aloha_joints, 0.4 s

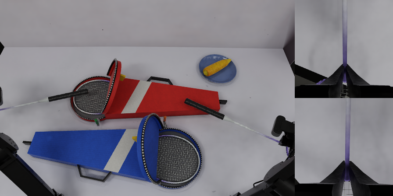R joints -43 100 94 -85 -3 -104, 236 -512 113, 2 5 -100, 88 -47 -1, 8. L joints 43 132 137 -82 -2 114, 350 645 115, 15 18 -97, -93 -31 -20, 8. Camera -41 -2 880, 52 1 -85, 1 -100 0
[0.757, 2.298, 2.389, -1.432, -0.042, 1.993, 0.09, -0.753, 1.743, 1.641, -1.479, -0.047, -1.821, 0.09]

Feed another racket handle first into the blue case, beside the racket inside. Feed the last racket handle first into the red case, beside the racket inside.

[0.757, 2.297, 2.387, -1.432, -0.043, 1.993, 0.00, -0.800, 1.682, 1.580, -1.481, -0.012, -2.126, 0.00]
